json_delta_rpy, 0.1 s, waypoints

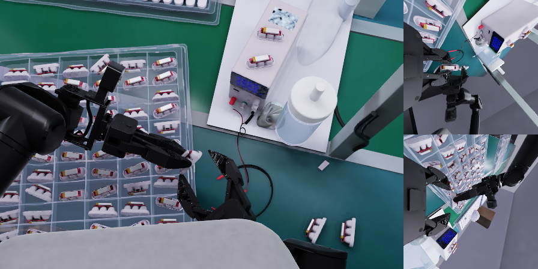R 339 18 111, 77 59 -25, 63 -64 44, 74. L 341 38 118, -14 -96 -25, -63 -11 77, 22. Camera 150 -26 891, 31 5 -95, 16 -99 0

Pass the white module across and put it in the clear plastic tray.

{"right": {"position": {"x": -3.3, "y": -10.7, "z": 10.0}, "rotation": {"roll": -0.2, "pitch": 0.7, "yaw": -0.4}}, "left": {"position": {"x": -17.9, "y": 47.7, "z": 0.0}, "rotation": {"roll": 7.8, "pitch": -4.9, "yaw": -2.2}, "grip": 0.00}}
